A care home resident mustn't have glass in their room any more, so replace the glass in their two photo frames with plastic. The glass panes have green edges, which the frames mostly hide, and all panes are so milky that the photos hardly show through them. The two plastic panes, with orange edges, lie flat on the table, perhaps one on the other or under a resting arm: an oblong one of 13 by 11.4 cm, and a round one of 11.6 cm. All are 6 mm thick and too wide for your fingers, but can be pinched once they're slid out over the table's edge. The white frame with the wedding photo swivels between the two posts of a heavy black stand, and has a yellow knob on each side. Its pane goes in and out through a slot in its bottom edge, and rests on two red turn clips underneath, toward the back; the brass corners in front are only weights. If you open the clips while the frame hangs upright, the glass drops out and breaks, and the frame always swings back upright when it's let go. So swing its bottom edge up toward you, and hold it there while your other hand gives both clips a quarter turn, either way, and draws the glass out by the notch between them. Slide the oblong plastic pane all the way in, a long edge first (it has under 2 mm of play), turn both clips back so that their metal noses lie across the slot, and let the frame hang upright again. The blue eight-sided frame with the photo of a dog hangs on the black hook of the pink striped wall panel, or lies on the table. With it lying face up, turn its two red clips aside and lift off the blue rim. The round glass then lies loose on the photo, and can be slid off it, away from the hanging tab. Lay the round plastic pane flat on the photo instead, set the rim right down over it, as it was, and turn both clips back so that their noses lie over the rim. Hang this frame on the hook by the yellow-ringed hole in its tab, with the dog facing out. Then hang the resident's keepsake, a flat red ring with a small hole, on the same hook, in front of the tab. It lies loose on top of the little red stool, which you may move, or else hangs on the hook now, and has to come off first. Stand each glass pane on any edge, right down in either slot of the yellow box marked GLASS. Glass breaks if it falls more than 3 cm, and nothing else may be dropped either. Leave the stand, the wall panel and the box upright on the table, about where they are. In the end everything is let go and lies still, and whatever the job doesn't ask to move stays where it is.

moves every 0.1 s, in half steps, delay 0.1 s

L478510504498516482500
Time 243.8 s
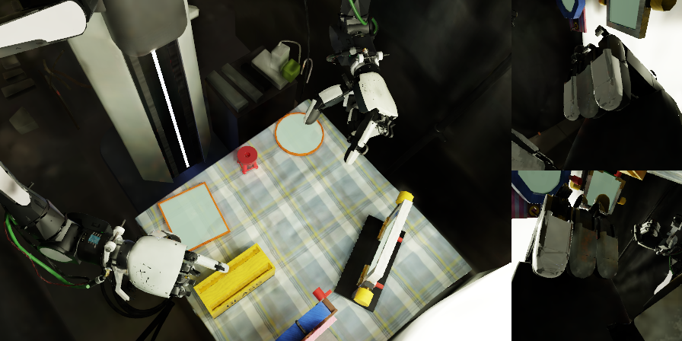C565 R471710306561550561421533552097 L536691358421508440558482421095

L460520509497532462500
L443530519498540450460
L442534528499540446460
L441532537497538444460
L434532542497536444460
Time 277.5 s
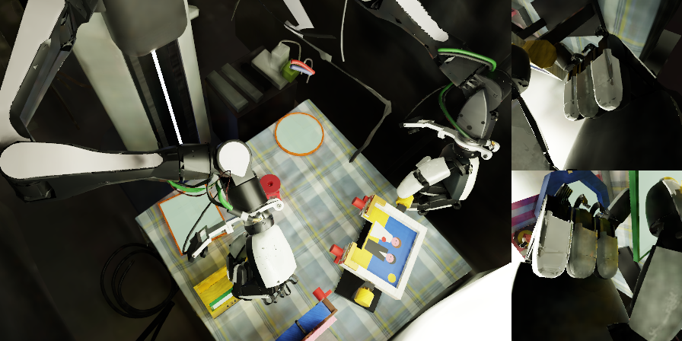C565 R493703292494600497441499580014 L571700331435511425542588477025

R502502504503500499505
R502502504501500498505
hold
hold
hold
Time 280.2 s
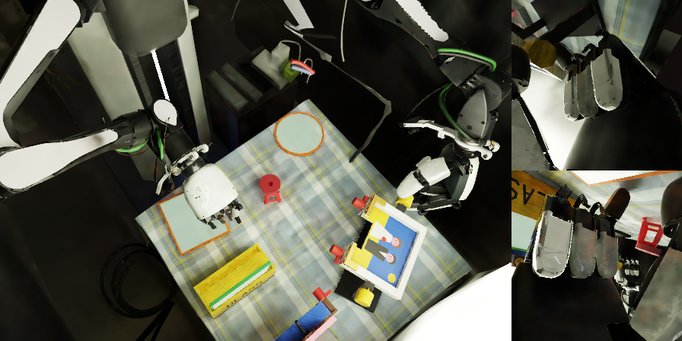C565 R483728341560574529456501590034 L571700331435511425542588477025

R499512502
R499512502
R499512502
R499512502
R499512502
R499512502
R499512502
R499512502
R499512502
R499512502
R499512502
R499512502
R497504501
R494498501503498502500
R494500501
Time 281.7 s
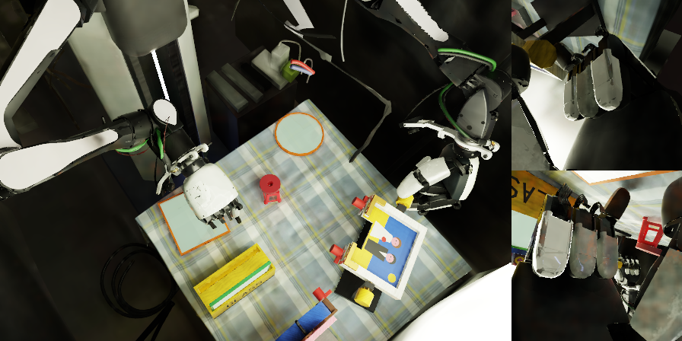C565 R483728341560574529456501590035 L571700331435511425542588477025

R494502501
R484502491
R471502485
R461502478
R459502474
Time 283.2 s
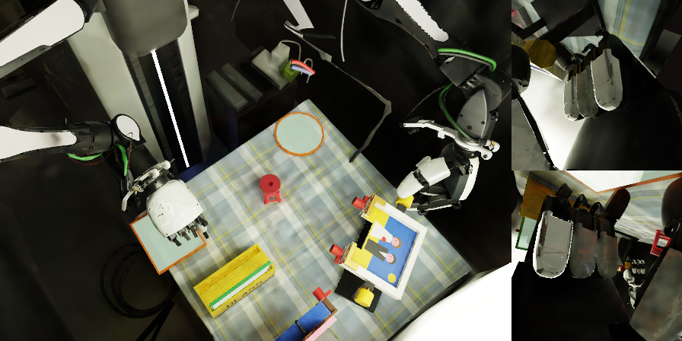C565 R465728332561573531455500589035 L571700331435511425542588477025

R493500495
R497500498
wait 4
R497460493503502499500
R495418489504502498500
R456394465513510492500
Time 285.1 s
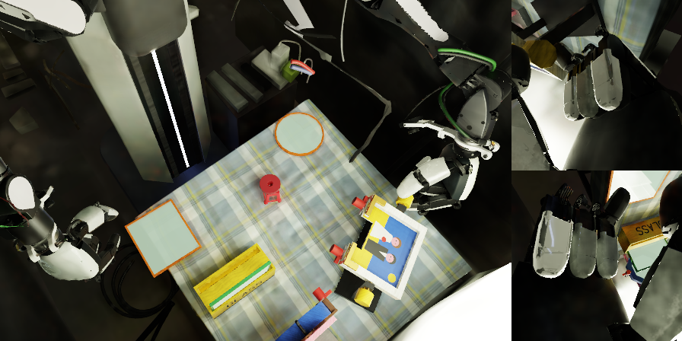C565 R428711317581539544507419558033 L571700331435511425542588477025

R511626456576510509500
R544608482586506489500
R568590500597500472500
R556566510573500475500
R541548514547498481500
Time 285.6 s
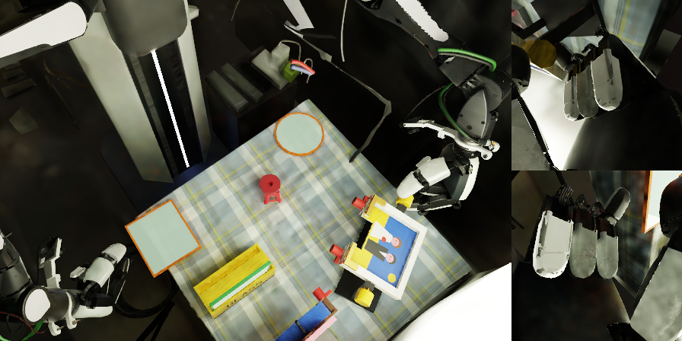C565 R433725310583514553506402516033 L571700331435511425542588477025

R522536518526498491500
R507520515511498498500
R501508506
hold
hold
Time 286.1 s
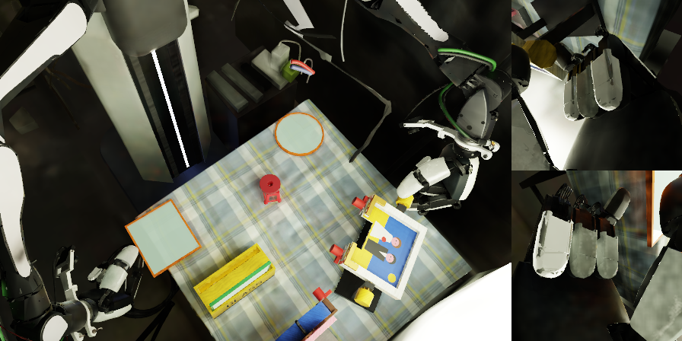C565 R437730312583500555499400500033 L571700331435511425542588477025

hold
R508502510
R515500520
R527498528501498498500
R536494529
R526498515499500497469
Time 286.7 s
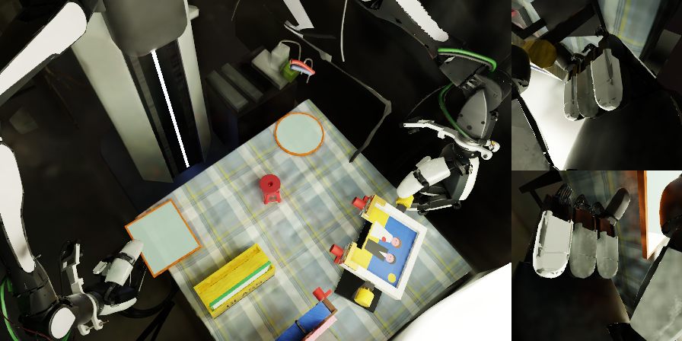C565 R440730316583499556500400499033 L571700331435511425542588477025

R511500505498500499469
R501502498499500502483
hold
hold
hold
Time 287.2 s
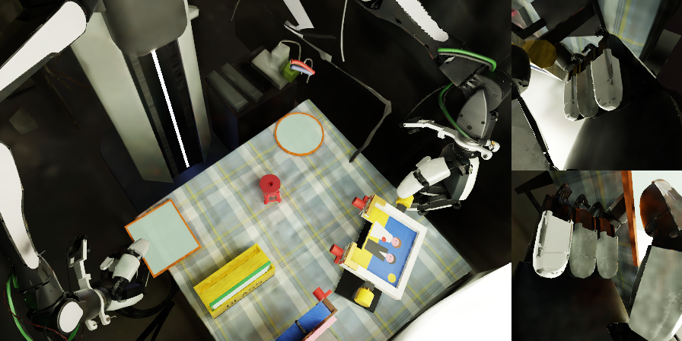C565 R442730318583499556499400499006 L571700331435511425542588477025

R500478500
R500456500
R501438496
R499432494
R499454494
R501478496
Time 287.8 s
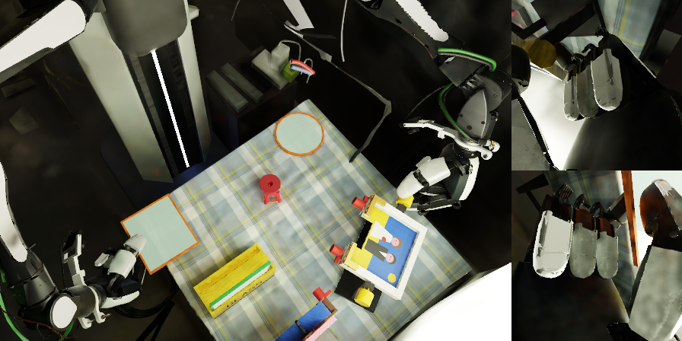C565 R442721317583500556500400500006 L571700331435511425542588477025

R501492498
R501496503
hold
hold
hold
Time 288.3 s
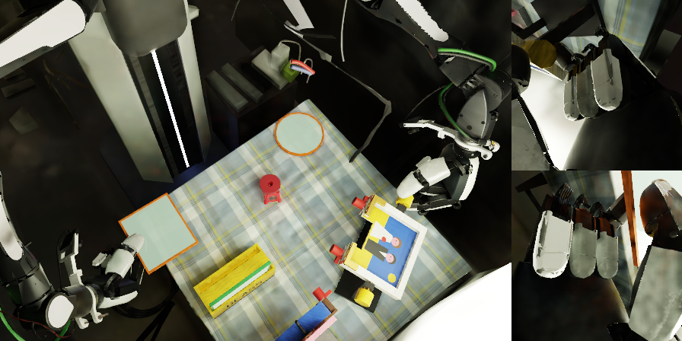C565 R442720317583500556500400500006 L571700331435511425542588477025

R512464508496510492498
R520432514492520487498
R546430522483538483498
R569448523474550482498
R593468530473556483498
R605482534474556485498
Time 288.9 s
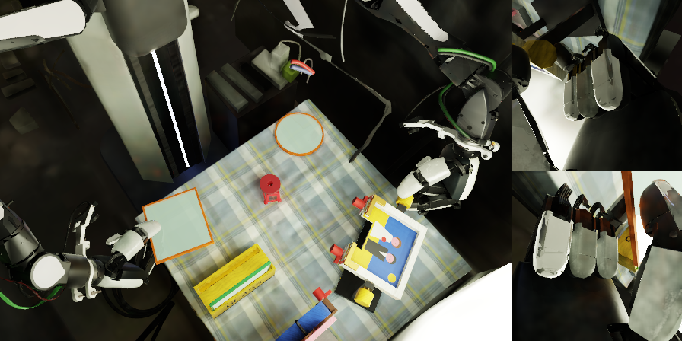C565 R456709321596494526489402518006 L571700331435511425542588477025

R615484538477554487498
R616486543484550491498
R617472549485542494498
R617462552489536495498
R618448547495532497498
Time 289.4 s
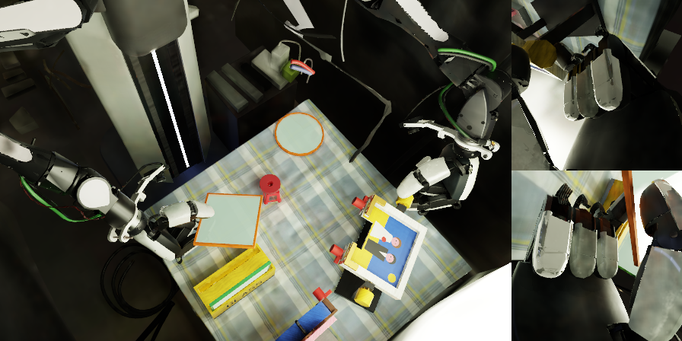C565 R482705326598490483497408538006 L571700331435511425542588477025

R619438543496528499498
R620428527503526507498
R622422516509524511498
R614430503529522515498
R604444497544522521498
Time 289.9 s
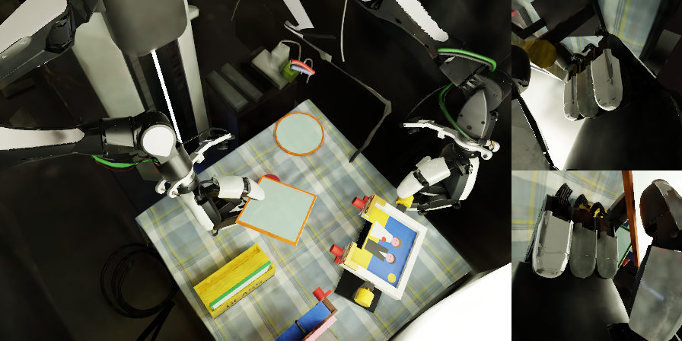C565 R505693329590505457518405527006 L571700331435511425542588477025

R588456502561518518498
R578462510569514509498
R550474505544510503498
R525486493510506500498
R508496496
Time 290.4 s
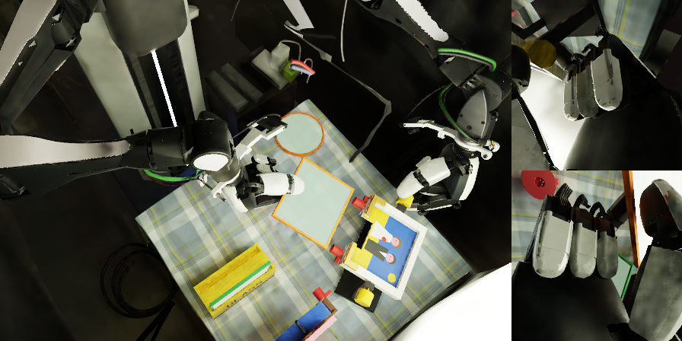C565 R519687330584531455527405485006 L571700331435511425542588477025

hold
hold
hold
R510500500499498497498
R516502494501498496498
R529506486
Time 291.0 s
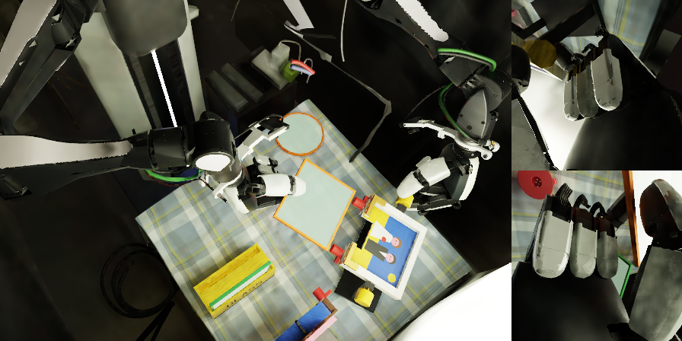C565 R519687330584531455527405485006 L571700331435511425542588477025

R539510478
R530508489
R516504499
R505502503
hold
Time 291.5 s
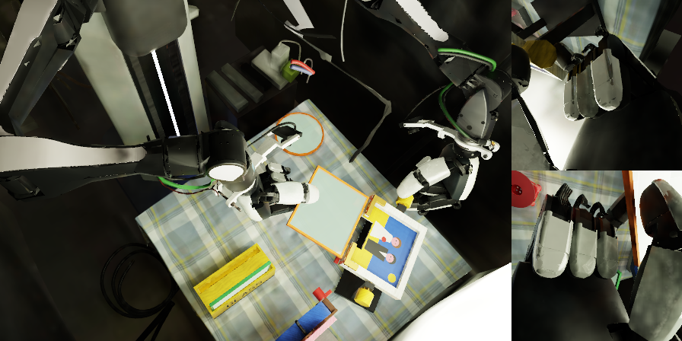C565 R525688327584530455526405485006 L571700331435511425542588477025

hold
hold
R504504498
R506508495
R510508492
R515506493
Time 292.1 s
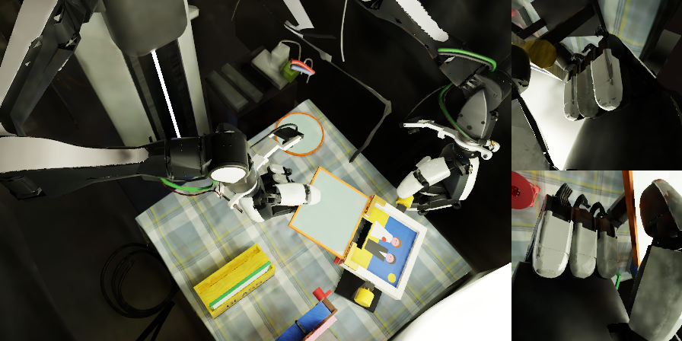C565 R526689326584530456526405485006 L571700331435511425542588477025

R516506494
R516506494
R516506494502500501498
R516504491
R511502495
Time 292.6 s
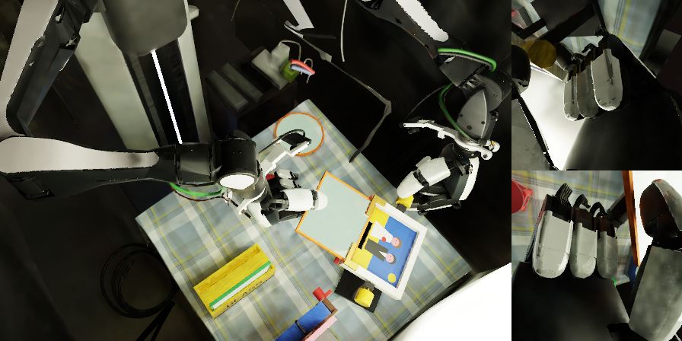C565 R529690325584530456526405485006 L571700331435511425542588477025

R504502498
hold
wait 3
R516506491
R531512483
R541514480
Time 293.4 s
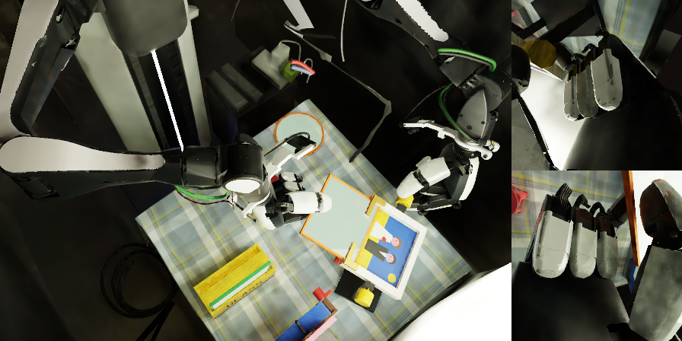C565 R532692323585531456526405484005 L571700331435511425542588477025

R544514479
R544514479
R544514479
R545514480
R546514479
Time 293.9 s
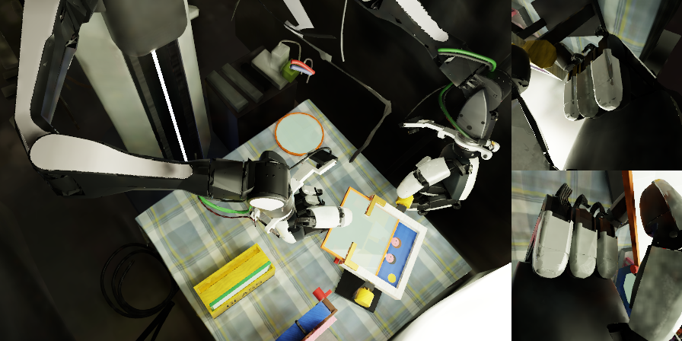C565 R542695318585531456526405484005 L571700331435511425542588477025

R542514481
R541512482
R533510487
R527508489
R515506496
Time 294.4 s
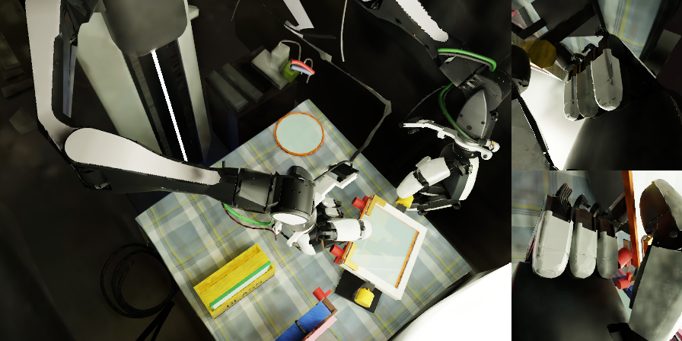C565 R549697314584531456526405484005 L571700331435511425542588477025

R507502500
R505498503501500498524
R504498505501500498524
R503498502498500499517
R502500501500500500511
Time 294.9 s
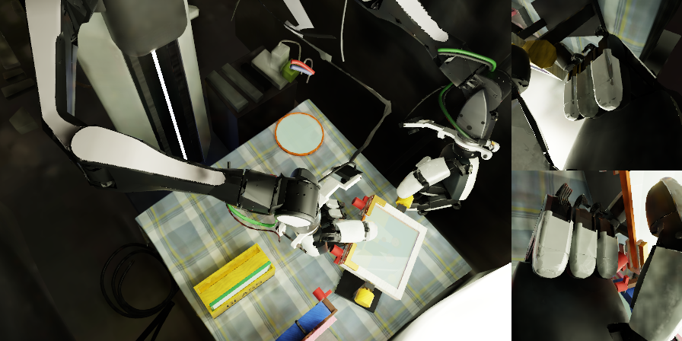C565 R550697314584531456526405484017 L571700331435511425542588477025

R499502502500498500508
R499502502500500500506
R500500500500500500505
R498502499500500500505
R498502499499500502505
R474492516
R450482531502498501500
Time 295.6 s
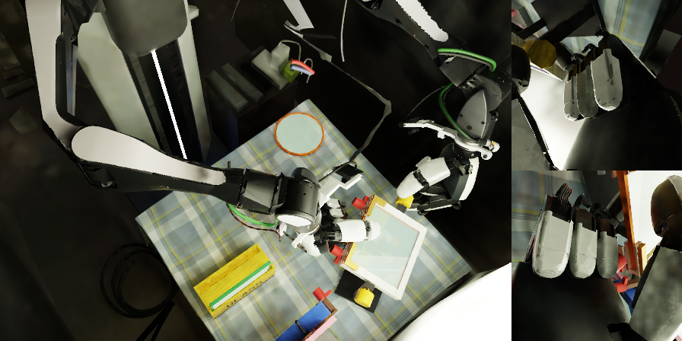C565 R550697314585530456526405484020 L571700331435511425542588477025

R429482529526502498505
R421482509547514496505
R432492504558522489516
R444500515561526482515
R464510528562530477512
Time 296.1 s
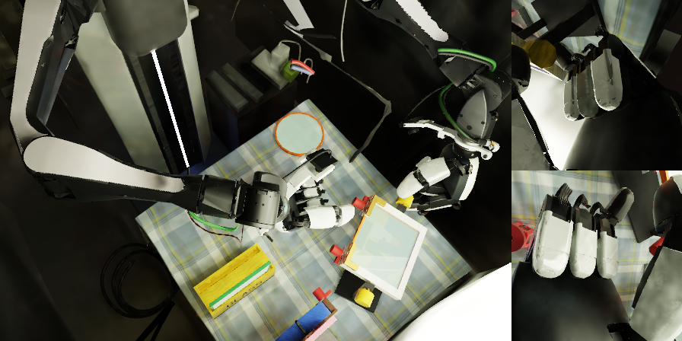C565 R538693323584539462517414451026 L571700331435511425542588477025

R475514536560532476509
R486520531559536478507
R491526530560540483506
R501532520561540489505
R508536517562538492500
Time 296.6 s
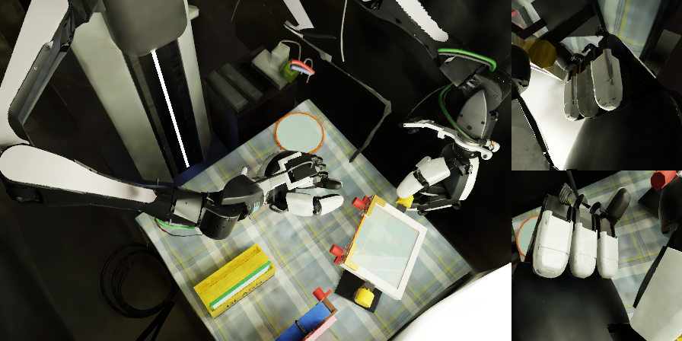C565 R537693332581542460481454413032 L571700331435511425542588477025

R522526503567540488500
R533516494570540483500
R523516501543520491500
R508518510514504500500
R500510510
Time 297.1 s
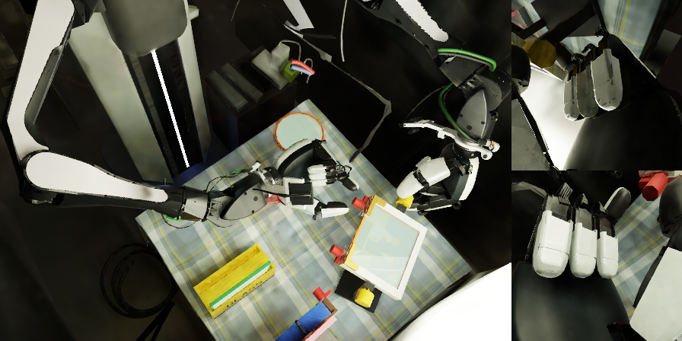C565 R542696331575552460453500412032 L571700331435511425542588477025

R499502504
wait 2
R511502495
R521506488
R527508485498500499500
R529508486
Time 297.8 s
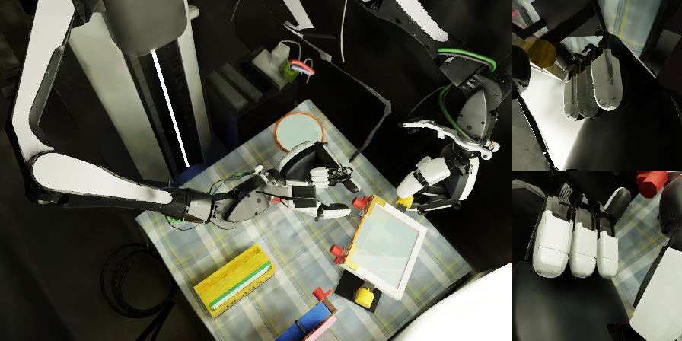C565 R544698330575553460453500412032 L571700331435511425542588477025

R519502496498498499474
R511498505499498497474
R505498503501500498483
R503500499500500500494
R503494499485494507494
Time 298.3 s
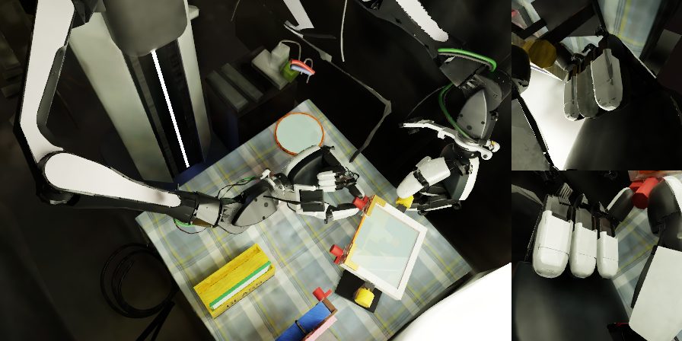C565 R547698329576552460454500411016 L571700331435511425542588477025

R504488501468488514494
R507486500459488518490
R507486500456488518490
R508488503458486519490
R509486504458486519490
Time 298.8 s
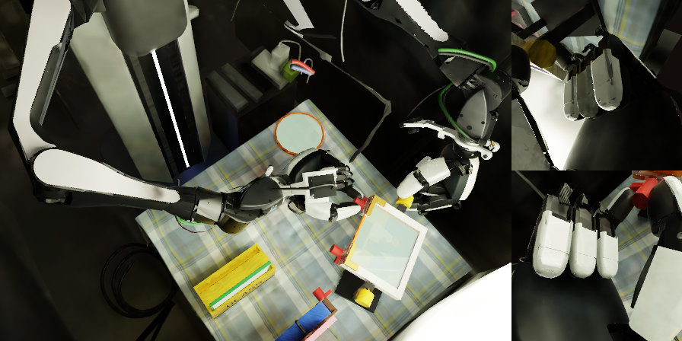C565 R547698329571551452468463413016 L571700331435511425542588477025

R510486507456484518490
R512486508456484518490
R510490510456484518490
R510490510456482518490
R510492510458482519490
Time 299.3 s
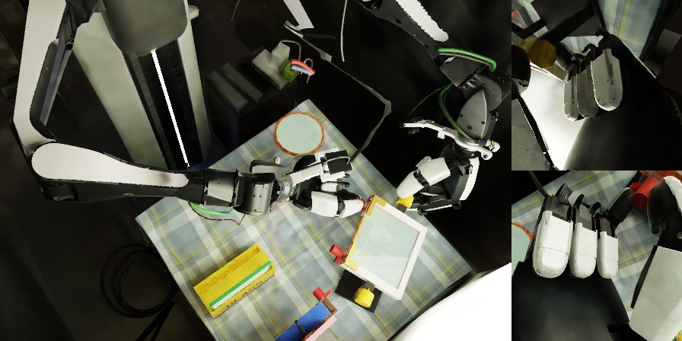C565 R547698329568545443487431429016 L571700331435511425542588477025

R511492512456482521490
R511494512456482521490
R511496512455482520490
R509496511455482520490
R509498511455482523490
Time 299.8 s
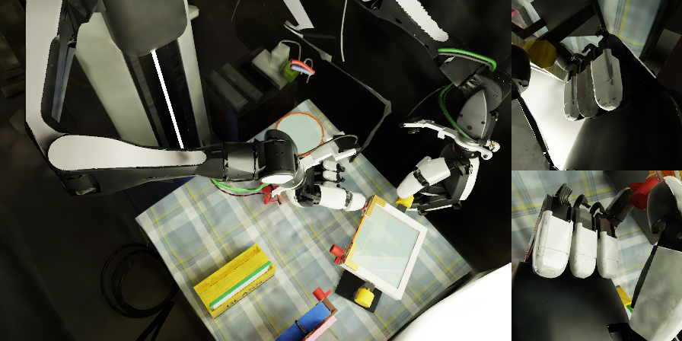C565 R547698329569535436513408464016 L571700331435511425542588477025

R509500511455484523490
R509500511455484523490
R507500507471490514527
R505502503487496505527
R503500502497498501520
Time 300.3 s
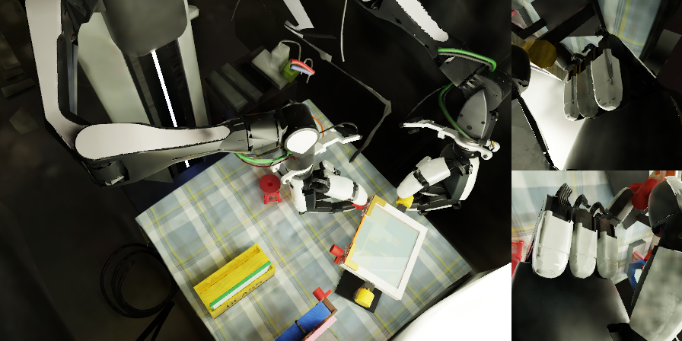C565 R547698330570527434530405493025 L571700331435511425542588477025

R501502498497500501513
R479492510498500499509
R456484525500498500507
R446488487502498501505
R447494436499502502500
